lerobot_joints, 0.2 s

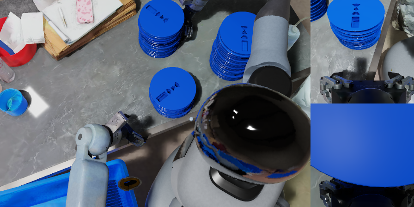R joints -149 -20 62 63 61 12 -40, 402 -539 5, 24 33 -91, 82 -58 1, 103. L joints 16 -57 40 -103 -3 36 62, 306 -80 81, -18 -52 -83, -94 33 0, 103. Camera 84 186 1311, 16 -29 -94, -87 -50 0
{"right_j1.pos": -149.0, "right_j2.pos": -20.0, "right_j3.pos": 62.1, "right_j4.pos": 62.9, "right_j5.pos": 60.5, "right_j6.pos": 12.2, "right_j7.pos": -39.9, "right_grip.pos": 100, "left_j1.pos": 15.9, "left_j2.pos": -57.4, "left_j3.pos": 39.6, "left_j4.pos": -103.1, "left_j5.pos": -2.7, "left_j6.pos": 36.0, "left_j7.pos": 62.0, "left_grip.pos": 100}

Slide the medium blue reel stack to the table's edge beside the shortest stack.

{"right_j1.pos": -148.4, "right_j2.pos": -23.1, "right_j3.pos": 62.3, "right_j4.pos": 64.6, "right_j5.pos": 58.4, "right_j6.pos": 12.8, "right_j7.pos": -39.9, "right_grip.pos": 100, "left_j1.pos": 17.5, "left_j2.pos": -54.0, "left_j3.pos": 37.8, "left_j4.pos": -105.6, "left_j5.pos": -4.0, "left_j6.pos": 35.5, "left_j7.pos": 61.2, "left_grip.pos": 100}
